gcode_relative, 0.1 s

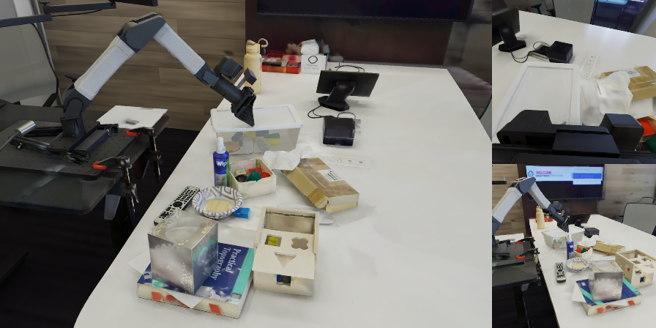R 501 299 140, 74 22 -64, 28 -96 1, 33. Camera 704 -1005 726, -14 85 -50, 99 16 0

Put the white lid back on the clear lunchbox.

G91 G1 X1.3 Y0.8 Z24.5 A0.6 B-0.2 C0.0 S41.4
